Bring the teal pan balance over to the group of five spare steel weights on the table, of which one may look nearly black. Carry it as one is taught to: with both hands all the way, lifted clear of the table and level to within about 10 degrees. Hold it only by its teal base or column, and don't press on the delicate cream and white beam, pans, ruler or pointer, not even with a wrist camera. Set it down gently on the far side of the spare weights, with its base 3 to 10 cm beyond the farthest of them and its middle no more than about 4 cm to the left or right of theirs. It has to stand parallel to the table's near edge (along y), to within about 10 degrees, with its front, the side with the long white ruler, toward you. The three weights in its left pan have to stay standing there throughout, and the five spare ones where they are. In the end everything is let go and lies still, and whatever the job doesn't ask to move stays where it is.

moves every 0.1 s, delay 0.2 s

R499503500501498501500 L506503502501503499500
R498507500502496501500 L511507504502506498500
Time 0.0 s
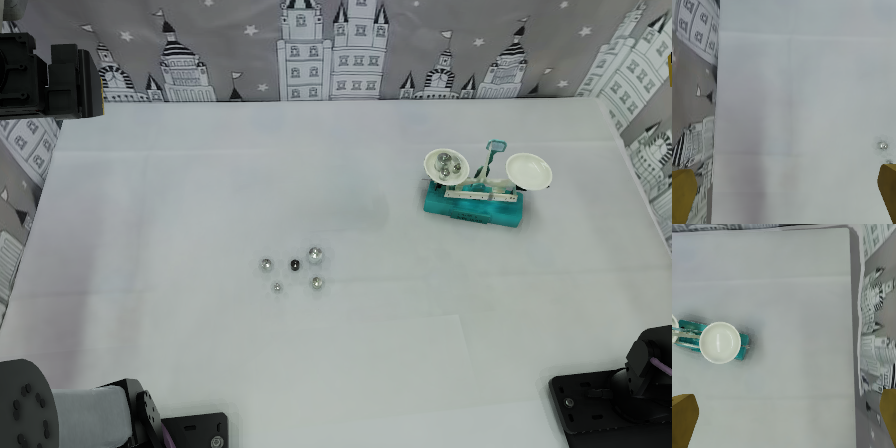C558 R609585353497589545600500506095 L432587333493589545599500516094

R496514500503492503500 L523513508504511496500
R494515501506489504500 L533515511507516494500
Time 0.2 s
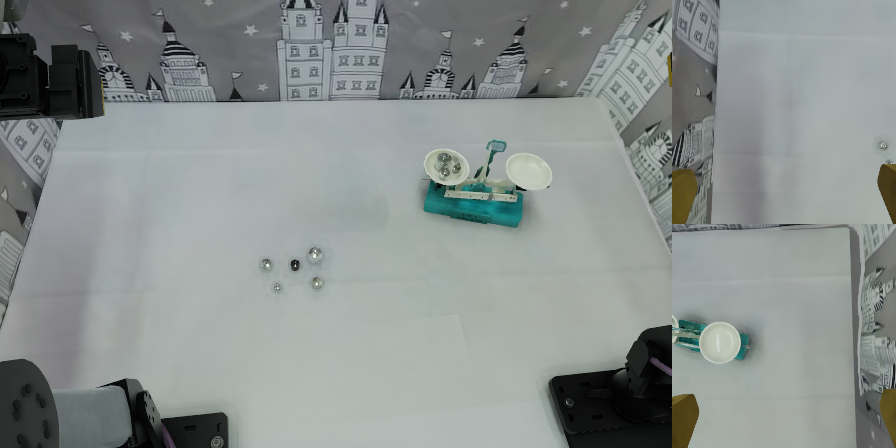C558 R609587353496590544600501507095 L432589333494590544599499516094

R492515502508486505500 L541514514511520493500
R490514504510484505500 L542513516512521492500
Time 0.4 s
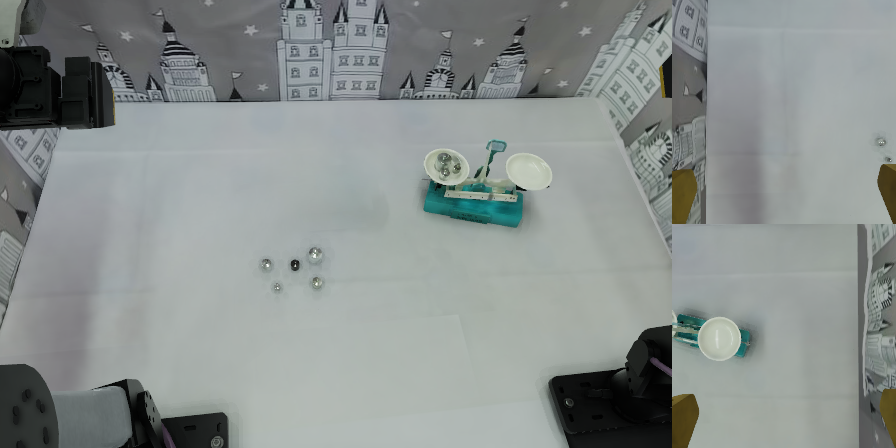C558 R609591352493590543599503510095 L437593334499590544599497510094

R491508505510486504500 L533506515512517494500
R491509506510485505500 L534506517512518494500
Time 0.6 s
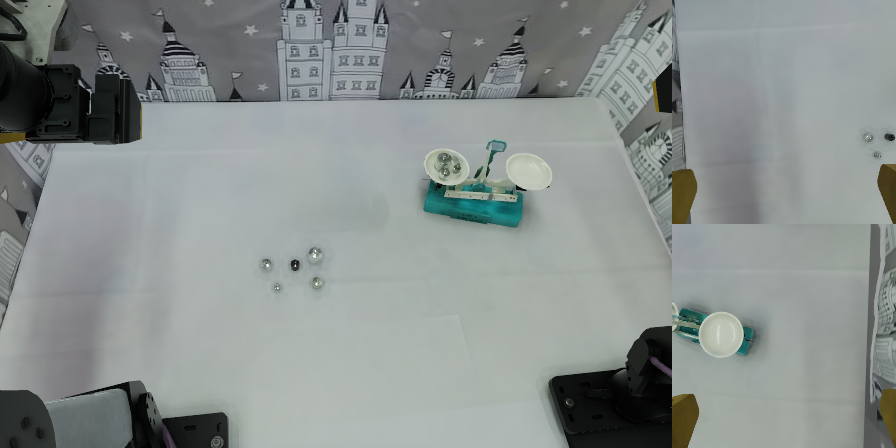C558 R608595352488589545599505516095 L443597334507589546600492500094

R490509506511484505500 L536508518513519493500
R491509504509486504500 L533506514511517494500
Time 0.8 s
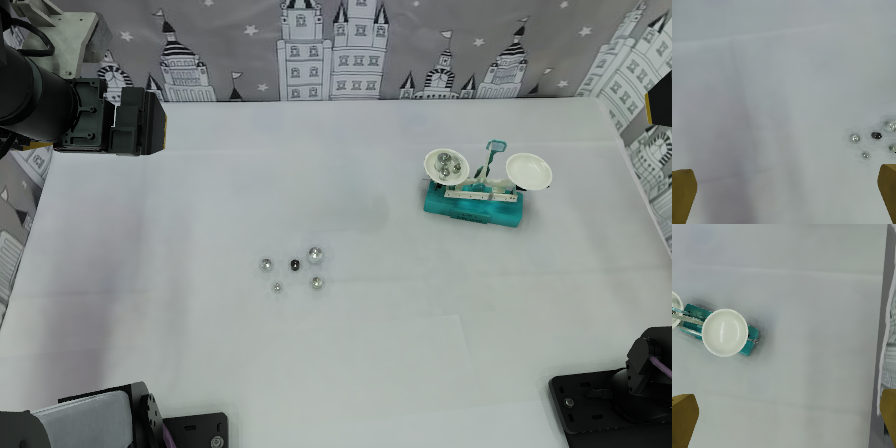C558 R607597352484587546597507522095 L447599336513587548599490493094

R490509504509486504500 L535507515511518493500
R489509505510485505500 L537506516513519492500
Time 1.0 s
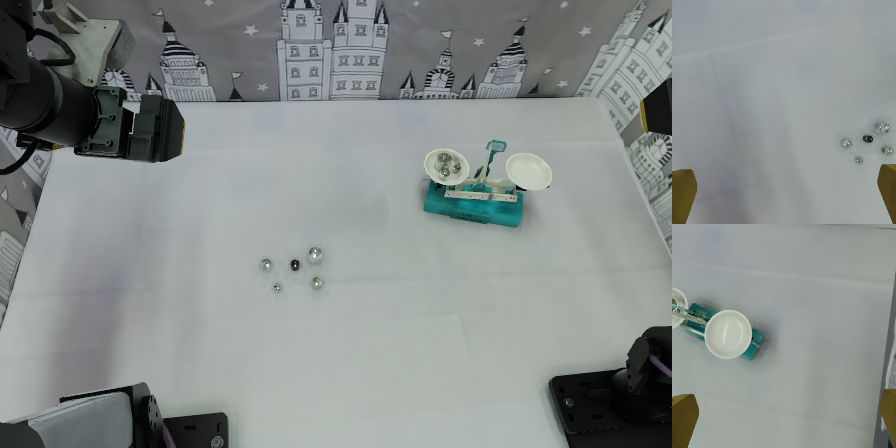C558 R606601352479586547596509528095 L452603338520585549598487484094

R491508503509487505500 L533505514512517493500
R490510503509486505500 L535506514512518493500
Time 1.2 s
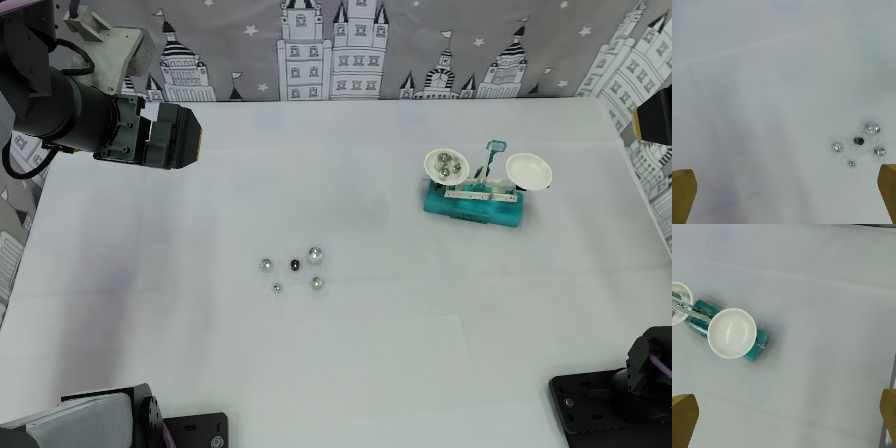C558 R605603353475584548594509533095 L457606339526583550596484476094

R490510503510484505500 L537505516513519492500
R490508502509486505500 L533504514511517493500
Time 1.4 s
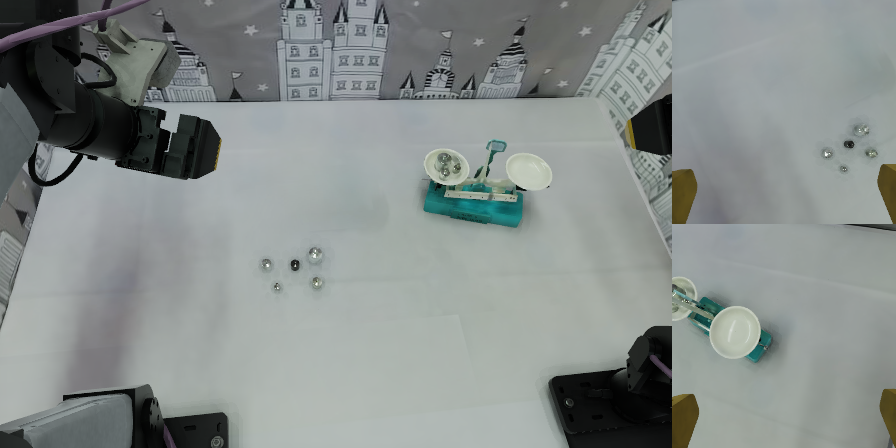C558 R605606353470583548592511538095 L461608341532580550593482469094

R490509502510486505500 L535507514511518492500
R489511503510485506500 L538510516511519492500
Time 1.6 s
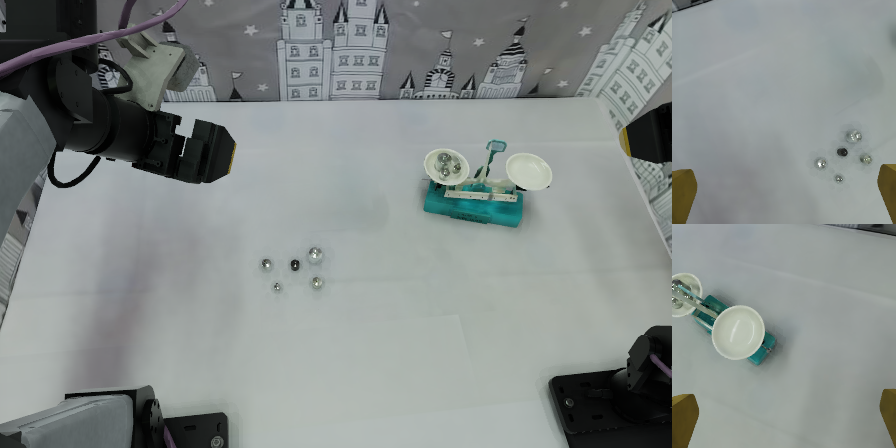C558 R604609353465581548589512544095 L466611342539577550590481460094

R490509502509487505500 L534510514510518492500
R490510502509486505500 L536511514510519492500
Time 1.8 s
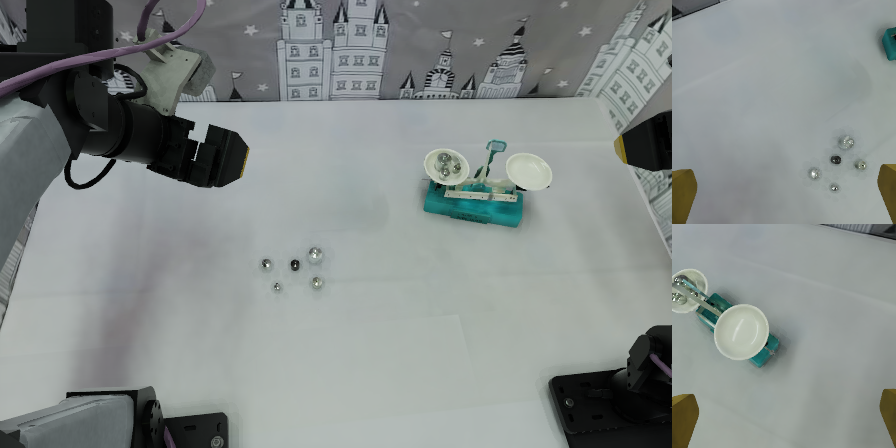C558 R603612353461578548586513549095 L471613343545574550586480453094

R490512503509485506500 L538509516511520491500
R491512502507486506500 L535507513510518492500
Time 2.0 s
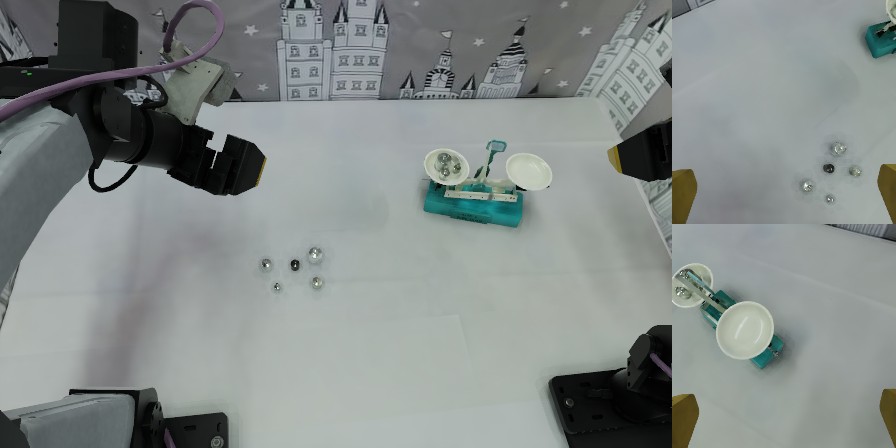C558 R602614353457576549583512554095 L475616345551572547581478446094

R491515502507486506500 L537509512510519491500
R489515502508485507500 L538510513511519491500
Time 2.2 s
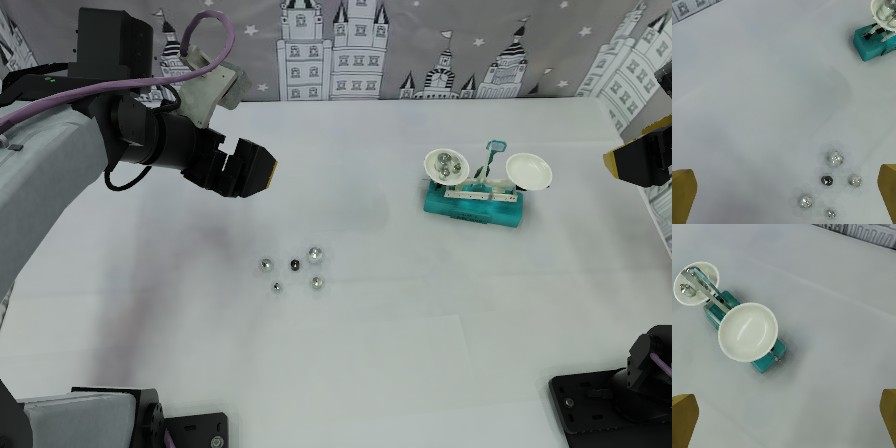C558 R601617353453574547579513559095 L481619347557569544576477439094

R490512500507487506500 L534507511510517492500
R490514500507486507500 L537509511510519491500
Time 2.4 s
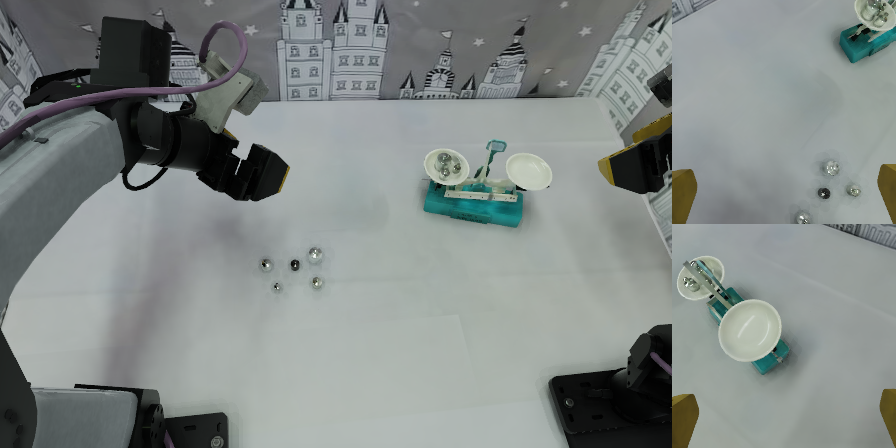C558 R600619354449572546576513564095 L485622348562566542570477433094

R490514500508485507500 L538509512511520490500
R491512500507487507500 L534508510510518491500
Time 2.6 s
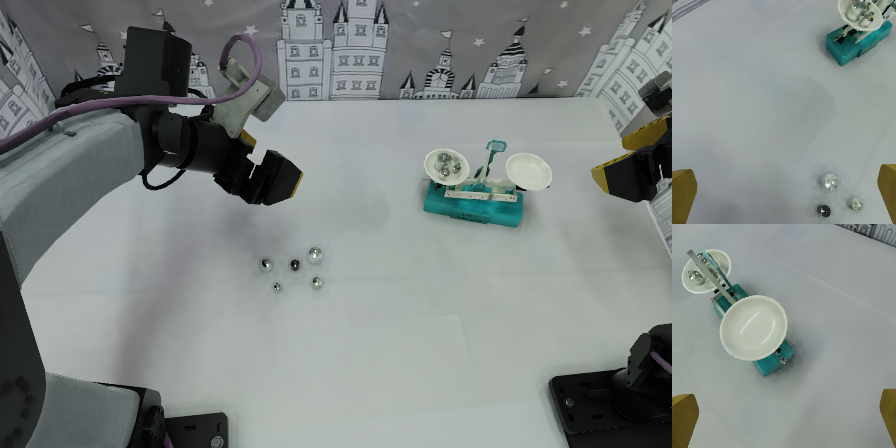C558 R599622354445570545572513569095 L489625349567563539564477427094

R490514499507486507500 L536510509510519491500
R489513499508486508500 L538509510511520490500
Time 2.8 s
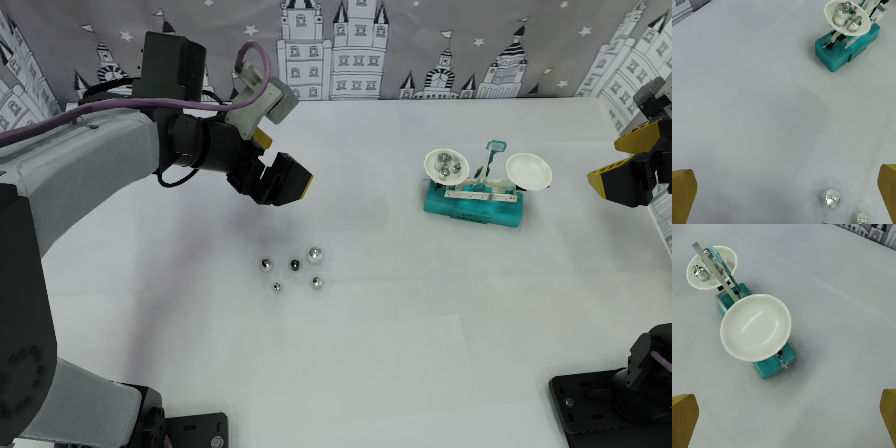C558 R599626354440568542567513573095 L495628351572560535557477421094

R490512498507488507500 L534506509510518491500
R490514498507487508500 L536506510511519490500
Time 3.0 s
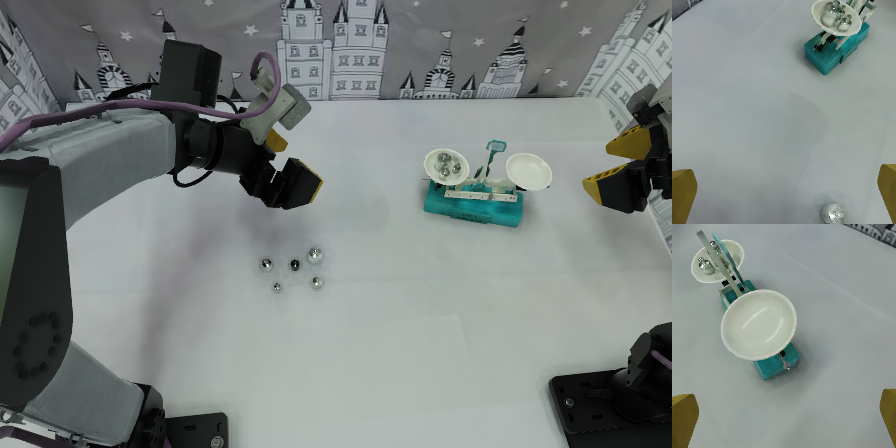C558 R598628354437566541562512578095 L499631352576557531550477417094

R490514498508486508500 L538502514513520489500
R491512498506488508500 L535497514513519489500
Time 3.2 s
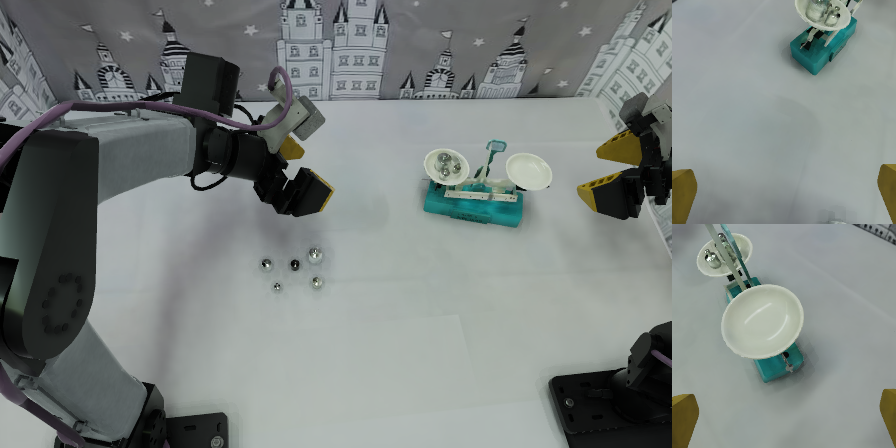C558 R597631354433564538557511581095 L503636352580555525543476413094

R490513497506488508500 L537502512512520489500
R489513496507487508500 L538504511512521489500
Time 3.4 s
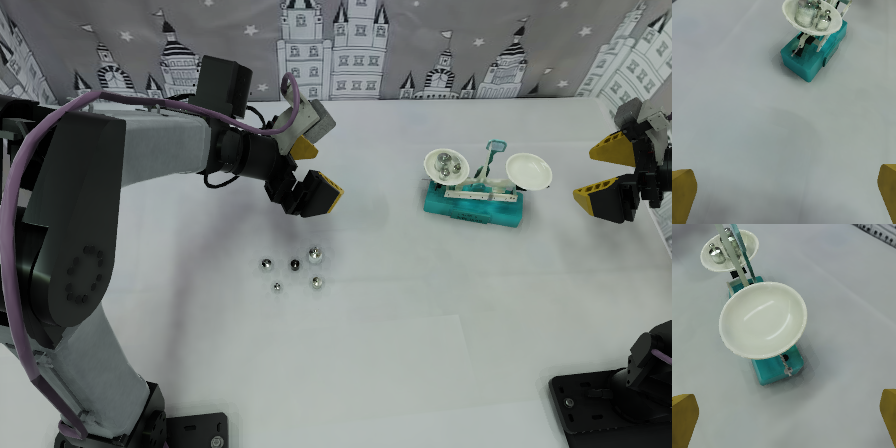C558 R596634355430561536552510585095 L508638355584551520535479409094

R490511496506488508500 L534502510511518490500
R490513496505488509500 L536505508510519490500
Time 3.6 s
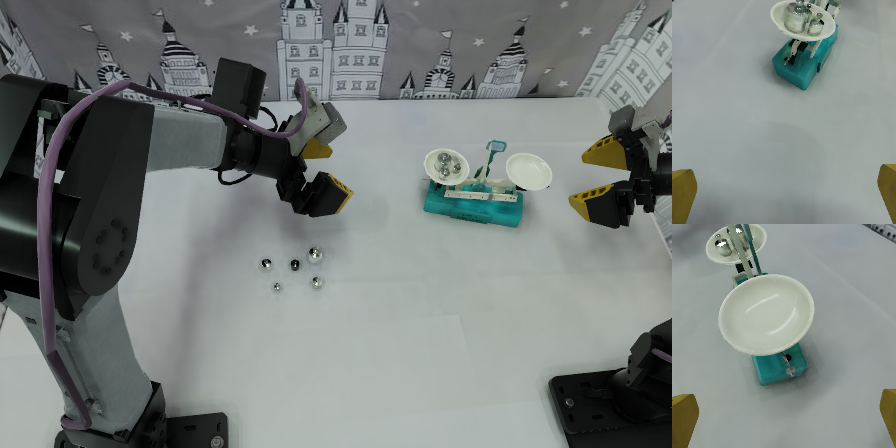C558 R595637355427559533547508588095 L513640357587547515527481406094

R489512496506487509500 L536505507510520489500
R490509497505489509500 L533504508509519490500
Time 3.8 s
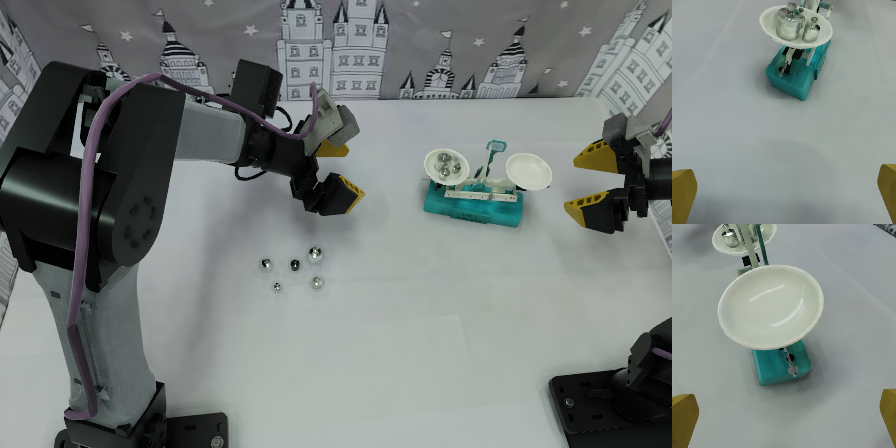C558 R594640355424557530541507591095 L517643358589544510519483403094

R491506498505489508500 L530506505508518490500
R491502499505491508500 L525505501507516491500
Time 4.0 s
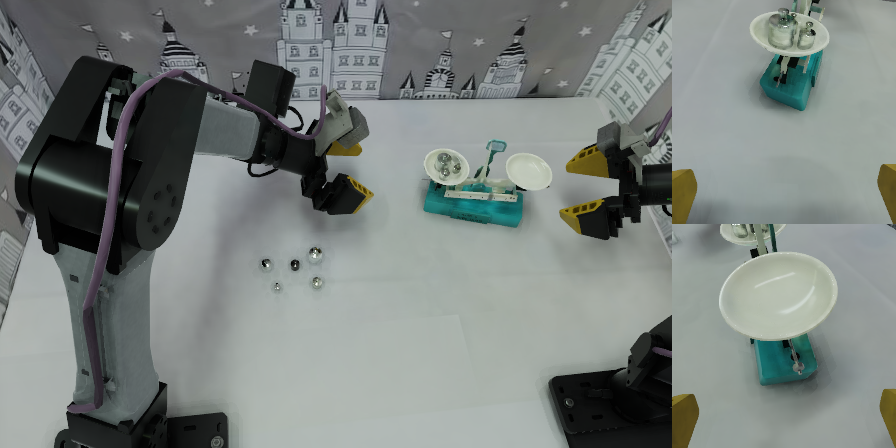C558 R594644354421555526536507593095 L523645360591541504510487401094

R491501498504491508500 L523504500505515492500
R492500496502493508500 L519504498503512493500
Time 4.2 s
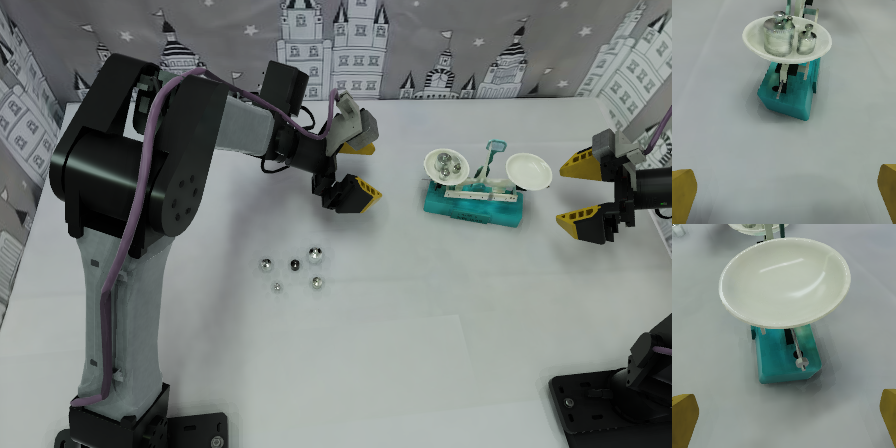C558 R593646355419553525531504595095 L526647362592538500503491400094

R492498496501494507500 L516503496501511494500
R492497496500495507500 L513502495501510495500
